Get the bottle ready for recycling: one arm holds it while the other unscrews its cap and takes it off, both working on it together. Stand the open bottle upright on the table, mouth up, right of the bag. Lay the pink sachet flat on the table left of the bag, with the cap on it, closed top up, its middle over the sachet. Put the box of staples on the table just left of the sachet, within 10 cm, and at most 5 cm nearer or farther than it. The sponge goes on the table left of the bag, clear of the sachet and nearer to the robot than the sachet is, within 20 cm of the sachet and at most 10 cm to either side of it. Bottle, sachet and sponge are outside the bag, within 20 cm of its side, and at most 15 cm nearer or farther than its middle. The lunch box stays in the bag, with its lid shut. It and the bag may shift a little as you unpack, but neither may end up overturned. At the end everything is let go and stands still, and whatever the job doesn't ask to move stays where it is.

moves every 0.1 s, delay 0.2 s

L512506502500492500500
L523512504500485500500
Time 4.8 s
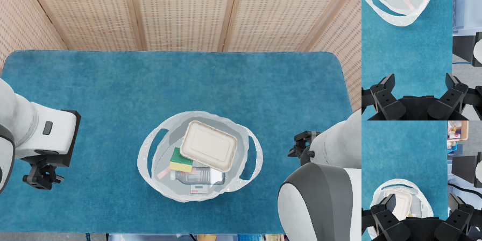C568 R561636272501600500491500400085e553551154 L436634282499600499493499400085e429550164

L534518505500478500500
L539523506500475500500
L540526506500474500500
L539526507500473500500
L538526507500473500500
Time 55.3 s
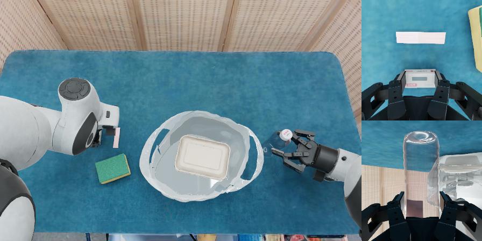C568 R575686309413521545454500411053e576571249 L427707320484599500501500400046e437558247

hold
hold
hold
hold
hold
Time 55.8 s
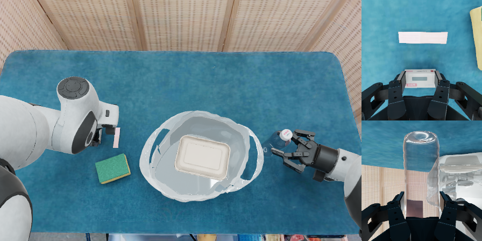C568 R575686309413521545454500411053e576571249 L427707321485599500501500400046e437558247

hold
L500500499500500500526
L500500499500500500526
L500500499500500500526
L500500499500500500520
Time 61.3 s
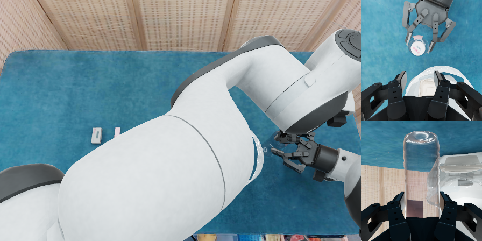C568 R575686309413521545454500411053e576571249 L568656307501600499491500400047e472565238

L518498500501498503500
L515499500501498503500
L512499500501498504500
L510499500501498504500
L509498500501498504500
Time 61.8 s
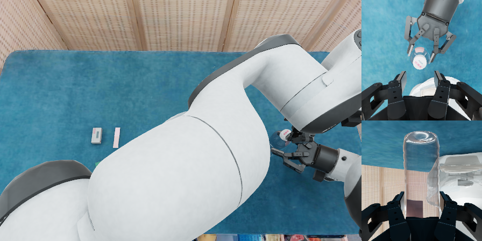C568 R575686309413521545454500411053e576571249 L574655307502600499490500400047e476569240

L509498500501498503500
L508498500501498503500
L505499500501498503500
L502499500501498504500
L500499500501498504500
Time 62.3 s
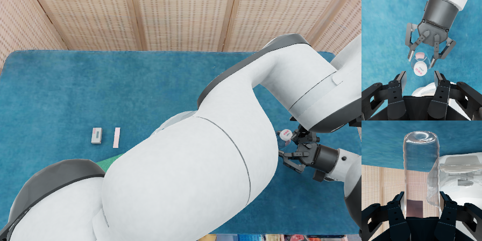C568 R575686309413521545454500411053e576571249 L578655307502600499490500401047e478571241

L499499499501498504500
L499498499501498504500
L498498499501498504500
L500498499501498503500
hold
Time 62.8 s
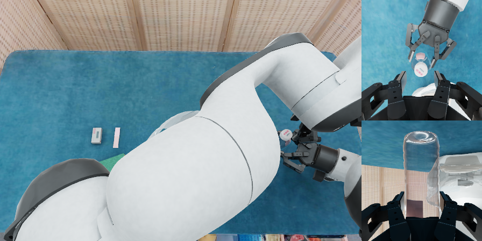C568 R575686309413521545454500411053e576571249 L578655307500600500491500400047e479572241

hold
hold
L499501501
hold
hold
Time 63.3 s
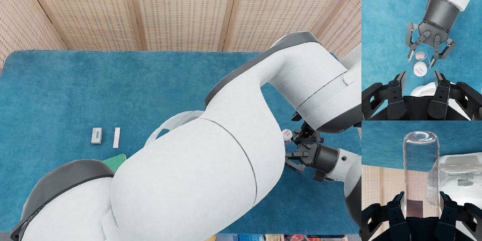C568 R575686309413521545454500411053e576571249 L578655307498600500492500400047e480574241

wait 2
L496514500
L494528500
L495533500
L497533501
L499527501
L500522501
L500513501
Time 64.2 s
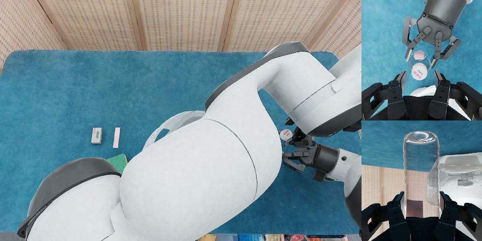C568 R575686309413521545454500411053e576571249 L577665307497600499492499400047e480575242

L500507501
L500503501
L500502501
hold
L497500499
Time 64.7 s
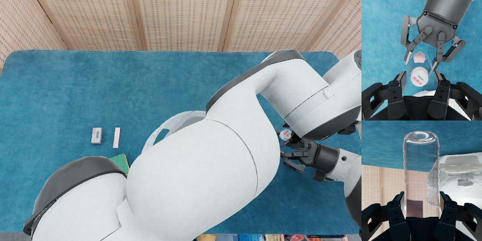C568 R575686309413521545454500411053e576571249 L577668307498600500492500400047e481576242

L497498498500500499460
L497497498500500500460
L498496498500500500460
L499497498500500500464
L500498499500500500472
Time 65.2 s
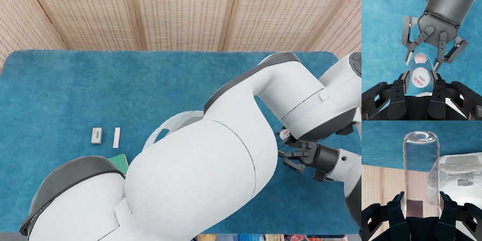C568 R575686309413521545454500411053e576571249 L577668307499600500492500400028e480575242

L500500499499500500472
L500500499499478500472
L500500499499456500490
L500500499499438500490
L500500499499429500490
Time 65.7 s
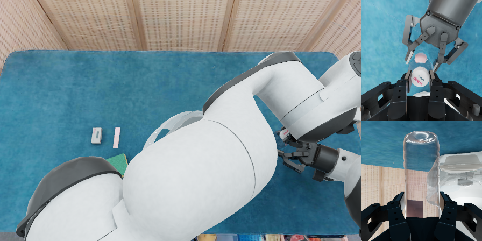C568 R575686309413521545454500411053e576571249 L577668307499600500509500400028e480575241

L500500499500424500490
L500500499500422500490
L501498499500437500490
L501497499499451500490
L501495499499462500490
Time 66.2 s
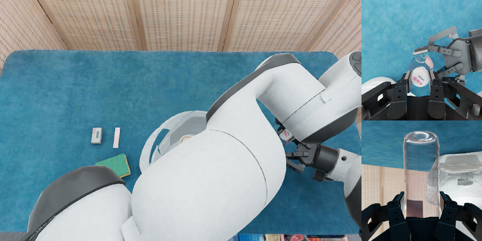C568 R575686309413521545454500411053e576571249 L576667307499600500588500452028e482574238

L500493499499467500490
L500486499499472500490
L500479498499476501490
L500467498499481501490
L500457498498485501490
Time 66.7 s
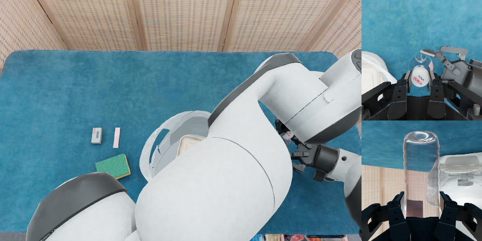C568 R576686309413522545454500411053e576571249 L576663308500600500599500490028e482572236

L503464496498491501490
L491472496498495501490
L479481497498498501490
R499500500 L466493497
R499501500 L456500496497499501490
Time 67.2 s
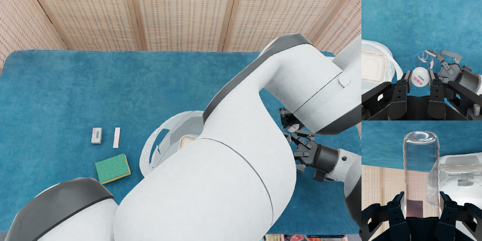C568 R576686309413522545454500411053e576571249 L574652309501600501600499500028e479568234

L454504495
R499501500500500500532 L453505496
R499501500500500500532 L453506496498502498490
R499501501500500500532 L456505495499503498490
R499501501500500500525 L456505495499503498490
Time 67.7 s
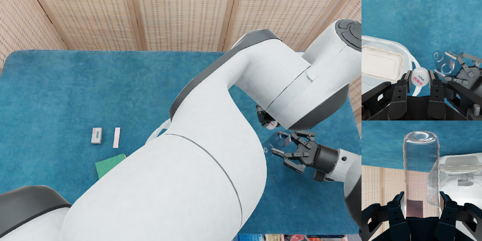C568 R576687308413522545454500411065e576571249 L555653310498600500600502503028e470560231

R499501501500500500516 L456505495499503498490
R499501501500500500507 L458504496499503498490
R500500501 L457504498500503498490
L456504499500502498490
L458504499500502498490
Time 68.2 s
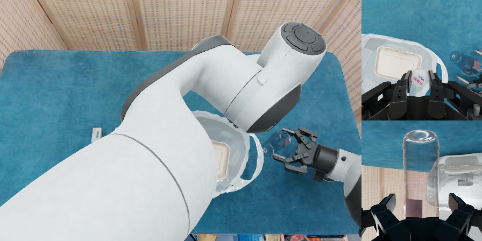C568 R575687308413521545454500411085e576571250 L539655310498600499600502503028e462554227

R509498497 L457503499500503498490
R517496493 L457503500500503498490
R523494489 L459503501500503498490
R527491486 L458503502501503498490
R528488484 L458502502501503498490
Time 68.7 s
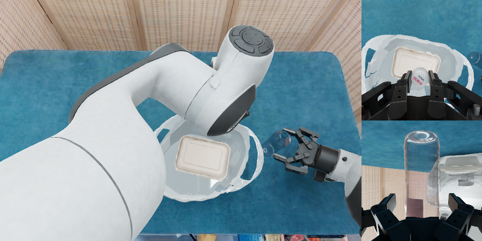C568 R578687308414522546453500412085e577571249 L521657311499600498600502503028e454549224

R525485484 L459502502501503499490
R523481484501498502500 L458502503
R521477485501498502500 L457502504501503499490
R519475486500497502500 L459501505501503499490
R517470486500497502500 L458501505501503499490
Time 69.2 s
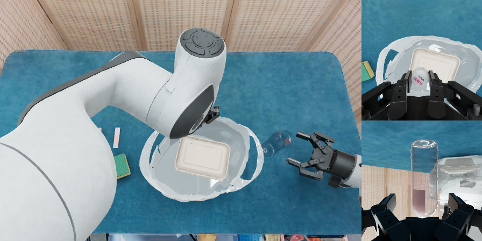C568 R588684303415523547452501412085e581570247 L502660311499600497600501503028e445546220

R516466487500498502500 L457501506502503499490
R515464488 L459501506502503499490
R510470490 L458502506502503500490
R505477492499499502500 L457502506502503500490
R501483493498498503500 L459501507502503500490
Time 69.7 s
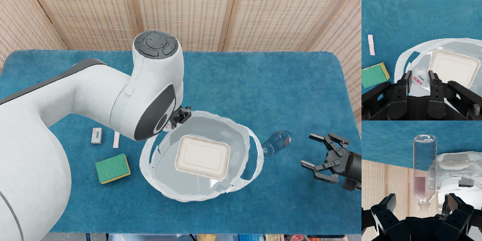C568 R594677301415522547452502412085e583569244 L486662312500600497600501503028e440545218

R498487493498498503500 L458503508501503499490
R498489493498498503500 L457505508501503499490
R498489494498498503500 L461506508502502499490
R500490495 L462510508
R501492497 L462513508502503500490
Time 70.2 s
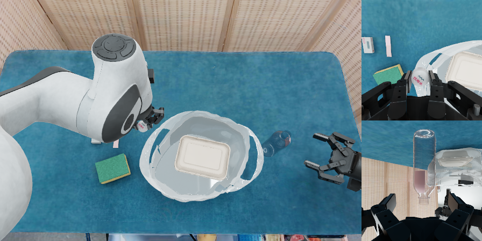C568 R594675300414522546453501411085e583567243 L469665313500600497600500503028e435544216

R502495498 L468513509501503500490
R501498499 L469518510501503500490
L471522511502503500490
L474525512
L479527512
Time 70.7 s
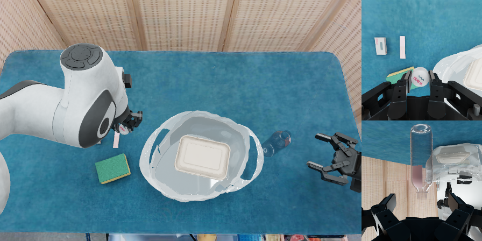C568 R594673299413521545454499411085e583566241 L456671312500600498600500502028e433544216

L485526513
L490523514
L493519514
L494516514
L494513514
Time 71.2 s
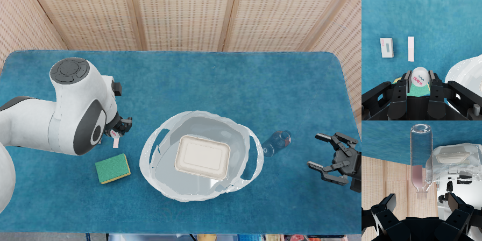C568 R594673299413521545454499411085e583566241 L450679312500600499600500502028e435545220

L494512514
L495511514
L495511514
L496510514
L497508514
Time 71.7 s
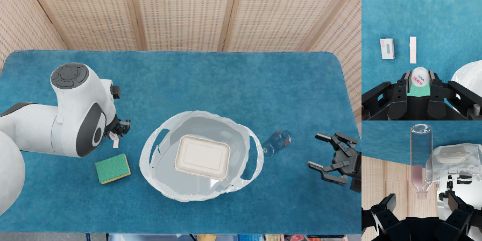C568 R594673299413521545454499411085e583566241 L448683312500600499600500502028e436546223

L498505514
L498503514
L499502514
L499502514
L499502513
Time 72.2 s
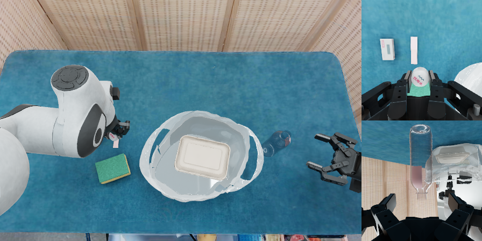C568 R594673299413521545454499411085e583566242 L447684313501600499600499501028e437546225

L499502511
L500502507
L500501504
hold
hold
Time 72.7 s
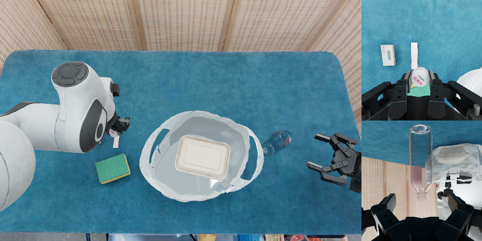C568 R594673299413521545454499411085e583566242 L447685316500600499600500500028e438547226

L501498498
L501498497
L501498497
L501498497
L501498497
L501498497
L501498497
L497511502
L492523506
L488535510
L484545514
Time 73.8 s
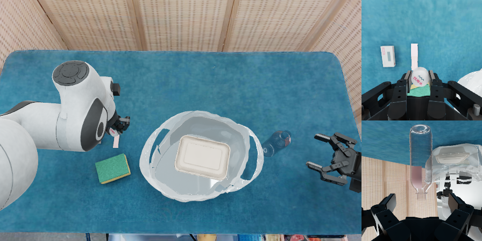C568 R594673299413521545454499411085e583566242 L447686316501600499600499501028e439548229

L486550514
L491551514
L496543512
L499534511
L500525510
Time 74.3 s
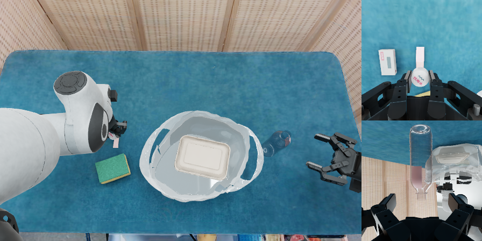C568 R594673299413521545454499411085e583566242 L442700318501600499600499501028e443553238

L500520510
L500514509
L500510508
L500508507
L500507507
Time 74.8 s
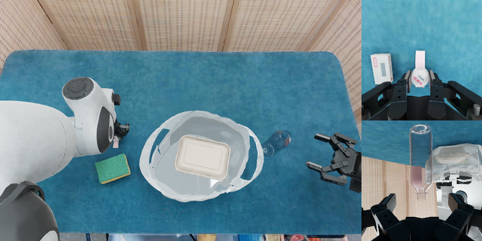C568 R594673299413521545454499411085e583566242 L443705319500600498600500501028e445556243

L500507506501500501514
L500507506500500501514
L500507505500500501514
L499506504500500500508
L499489503
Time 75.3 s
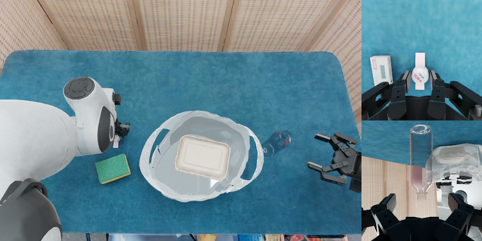C568 R594673299413521545454500411085e583566242 L443706320500600499600500500041e445557244

L499472501
L500448500
L500429496
L501415491
L502410488
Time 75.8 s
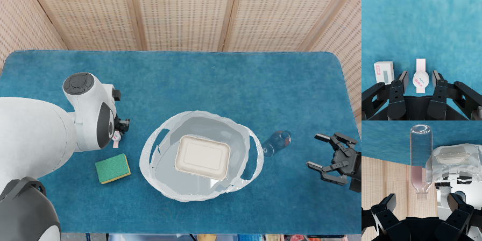C568 R594673299413521545454500411085e583566242 L442700323499600500600501500042e443555240

L501433485
L500458483
L499481482497499501500
L499495482497499502500
L500500483497499502500
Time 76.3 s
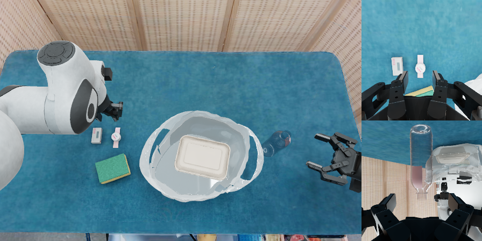C568 R594673299413521545454500411085e583566242 L443677324501600502600499499042e437547227

L500499484497499501500
L499496487
L499494492
L499494495
L500496498
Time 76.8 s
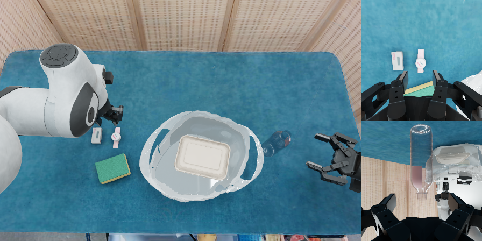C568 R594673299413521545454500411085e583566242 L443678321500600499600500500042e436547226

hold
hold
hold
L500502501
L500501502
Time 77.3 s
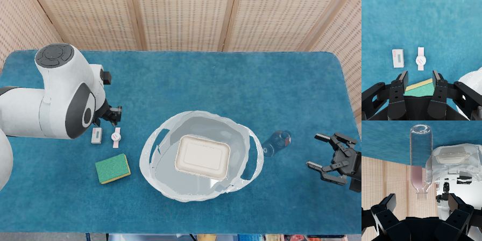C568 R594673299413521545454499411085e583566242 L443677320500600499600500500042e435546224

L500501502
L500501502
L500501502
L500501502
L500501502
L500501502
L500501502
L500501502
L500501502
L500501502
L500501502
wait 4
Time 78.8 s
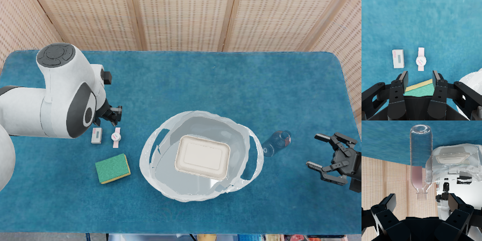C568 R594673299413521545454499411085e583566242 L442677320500600499600500500042e436546224

done
